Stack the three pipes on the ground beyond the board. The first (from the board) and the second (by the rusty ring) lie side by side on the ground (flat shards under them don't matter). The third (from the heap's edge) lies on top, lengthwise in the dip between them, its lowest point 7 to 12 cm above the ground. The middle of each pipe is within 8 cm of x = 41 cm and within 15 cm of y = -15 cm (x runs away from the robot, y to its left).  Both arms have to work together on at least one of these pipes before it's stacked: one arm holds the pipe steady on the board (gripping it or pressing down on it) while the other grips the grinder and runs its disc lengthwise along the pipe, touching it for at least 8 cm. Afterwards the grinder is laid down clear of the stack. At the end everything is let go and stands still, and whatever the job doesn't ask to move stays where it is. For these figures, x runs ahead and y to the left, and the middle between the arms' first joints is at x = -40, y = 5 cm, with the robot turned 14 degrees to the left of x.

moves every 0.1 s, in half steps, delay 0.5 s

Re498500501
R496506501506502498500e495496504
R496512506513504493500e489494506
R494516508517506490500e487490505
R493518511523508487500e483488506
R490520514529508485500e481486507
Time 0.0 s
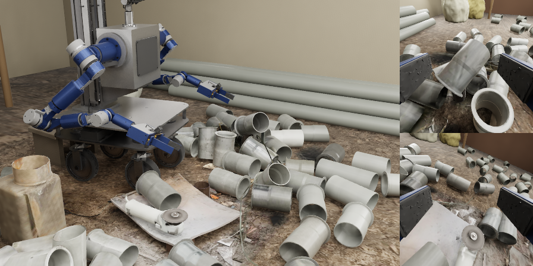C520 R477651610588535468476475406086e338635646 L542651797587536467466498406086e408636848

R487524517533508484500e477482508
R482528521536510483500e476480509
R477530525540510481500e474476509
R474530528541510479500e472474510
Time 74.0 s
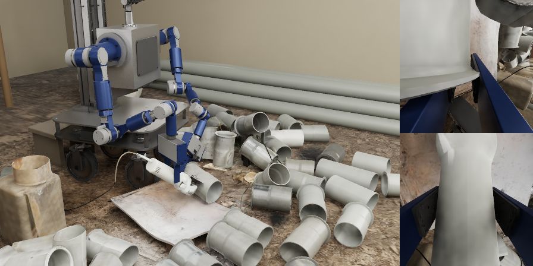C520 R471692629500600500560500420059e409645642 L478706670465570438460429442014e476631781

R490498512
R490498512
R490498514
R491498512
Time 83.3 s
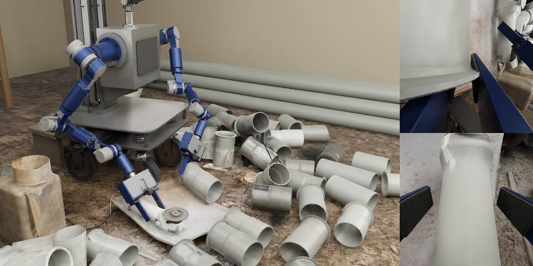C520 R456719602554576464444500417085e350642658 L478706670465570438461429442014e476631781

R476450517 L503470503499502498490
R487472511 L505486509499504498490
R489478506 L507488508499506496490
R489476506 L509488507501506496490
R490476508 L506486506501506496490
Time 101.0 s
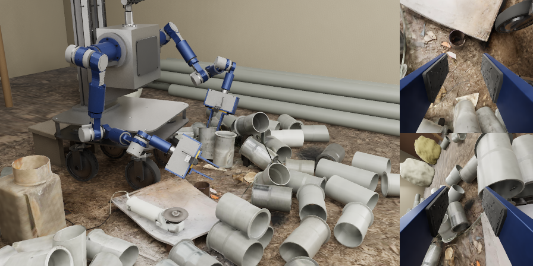C520 R515672601588545486454577456043e392649657 L514665712470591471410483541042e507614795

hold
hold
hold
hold
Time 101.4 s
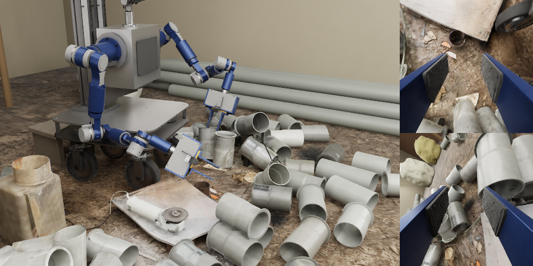C520 R515672601588545486454577456043e392649657 L514665712470591471410483541042e507614795

done
